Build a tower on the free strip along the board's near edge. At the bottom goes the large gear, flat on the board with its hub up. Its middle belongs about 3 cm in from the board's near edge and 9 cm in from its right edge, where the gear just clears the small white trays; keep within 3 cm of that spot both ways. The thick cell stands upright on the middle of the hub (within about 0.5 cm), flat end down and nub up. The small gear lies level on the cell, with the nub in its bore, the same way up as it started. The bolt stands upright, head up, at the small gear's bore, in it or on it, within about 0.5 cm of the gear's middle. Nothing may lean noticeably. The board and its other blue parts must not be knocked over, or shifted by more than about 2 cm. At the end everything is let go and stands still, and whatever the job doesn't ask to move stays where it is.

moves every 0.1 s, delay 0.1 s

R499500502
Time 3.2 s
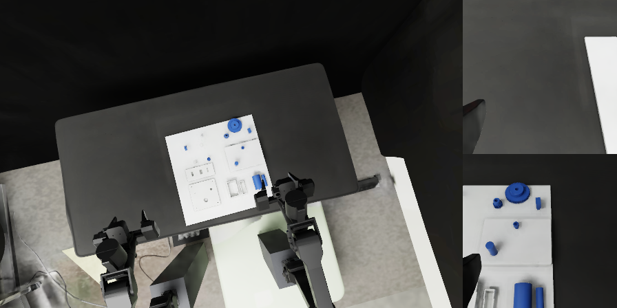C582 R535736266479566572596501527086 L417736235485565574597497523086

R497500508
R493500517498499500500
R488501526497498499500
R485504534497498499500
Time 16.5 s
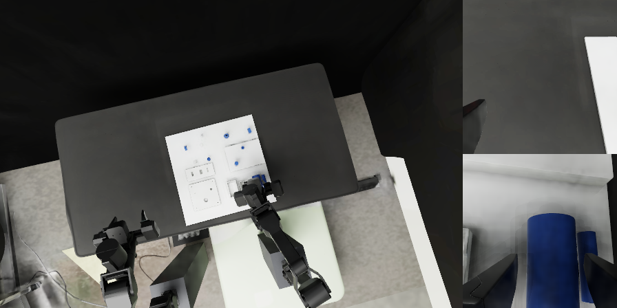C582 R525794264500581558594480527040 L417736235485565574597497523086

R501506500
R501504500
R501502500499500500495
R500501499499500500495
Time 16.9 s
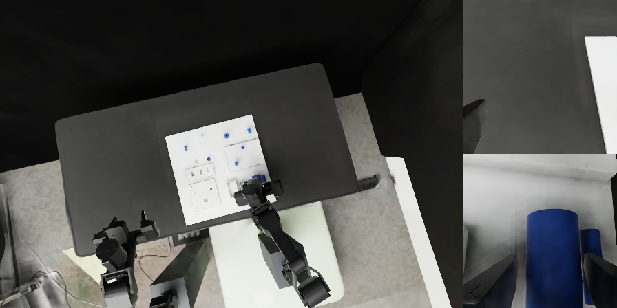C582 R525796264500582558594480527040 L417736235485565574597497523086

R500501500500500500490
R500501500500500500490
R501501499500500500495
R501501500500500500490
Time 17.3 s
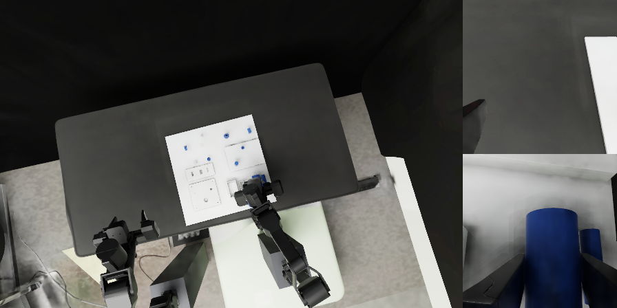C582 R525796264500582558594481528031 L417736235485565574597497523086

R501501500500500500495
R500501499500500500495
R499497499500500499495
R499494499499500499505
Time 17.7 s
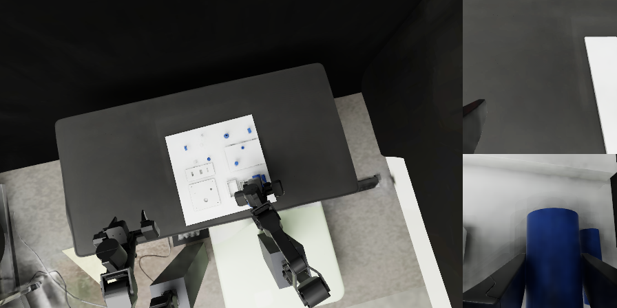C582 R525795264500582558594480528030 L417736235485565574597497523086

R498491500
R498490500
R498491499
R498491500
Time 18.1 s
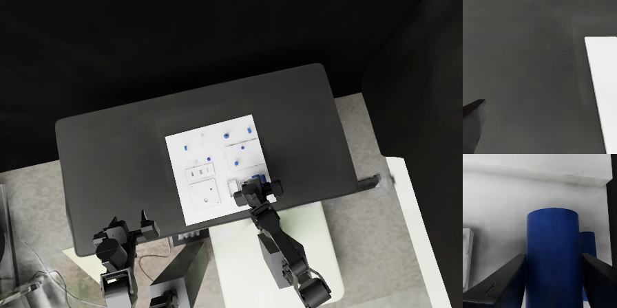C582 R524792264500582557594480528030 L417736235485565574597497523086

R498490500
R498490499
R499494500501519515500
R500498500501538529500
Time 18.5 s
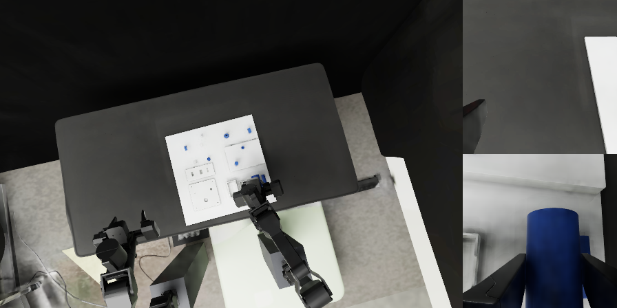C582 R523788264500582558596485522030 L417736235485565574597497523086

R500500500501547536500
R499501500501547535500
R500500500501546535500
R500500500501547535500
